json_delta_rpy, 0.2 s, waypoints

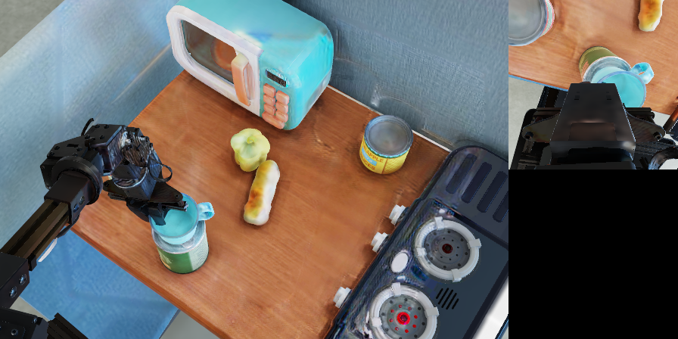R 260 63 114, 5 -16 -99, 31 -93 17, 5. Camera 45 -224 859, 39 26 -88, 55 -84 0

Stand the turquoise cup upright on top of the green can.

{"arm": {"position": {"x": 0.0, "y": 0.1, "z": 0.0}, "grip": 0.49}}
